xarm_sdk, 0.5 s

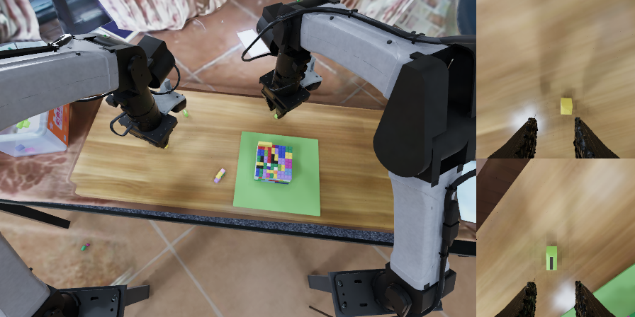R 412 -136 40, -1 0 -100, -84 -55 1, 29. L 342 154 31, 0 0 -100, -51 -86 0, 28. Camera 55 -2 550, 41 -5 -91, -6 -100 3
right.set_servo_cartesian([412.1, -135.9, 39.8, 179.5, 0.1, -56.8])
right.set_gripper_position(264)
left.set_servo_cartesian([341.8, 153.7, 31.3, -179.9, 0.3, -30.5])
left.set_gripper_position(257)

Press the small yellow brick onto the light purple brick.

right.set_servo_cartesian([412.1, -135.9, 39.9, 179.5, 0.1, -56.8])
left.set_servo_cartesian([335.3, 147.9, 18.6, -179.7, 1.2, -30.4])
left.set_gripper_position(262)
